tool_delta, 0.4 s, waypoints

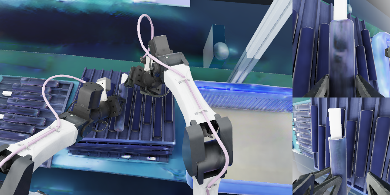R -27 739 419, -56 81 14, 81 58 -8, 63. L -81 782 381, 49 64 58, 82 -58 -6, 30. Camera 1051, 2 89 46, 100 -2 0

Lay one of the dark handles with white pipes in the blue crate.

R500499506500500500499 L502504501498501501470
